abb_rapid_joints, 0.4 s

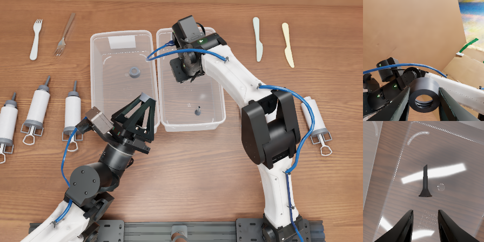R joints 28 132 108 -48 -1 4, 460 -11 56, 26 16 -95, 40 -92 -5, 30. L joints -36 51 12 59 -6 -42, 257 80 313, 81 -47 34, -57 -50 65, 32. Camera 22 35 892, 32 -4 -95, -1 -100 4
T_ROB_R: MoveAbsJ [28.0,131.6,107.6,-48.2,-1.5,4.0], vmax, fine, tool0;
T_ROB_R: g_MoveTo 29.7;
T_ROB_L: MoveAbsJ [-35.9,50.5,11.6,58.7,-5.9,-41.9], vmax, fine, tool0;
T_ROB_L: g_MoveTo 31.5;

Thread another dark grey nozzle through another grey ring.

T_ROB_R: g_MoveTo 28.8;
T_ROB_L: MoveAbsJ [-36.5,50.4,9.3,74.1,5.4,-32.0], vmax, fine, tool0;
T_ROB_L: g_MoveTo 24.3;
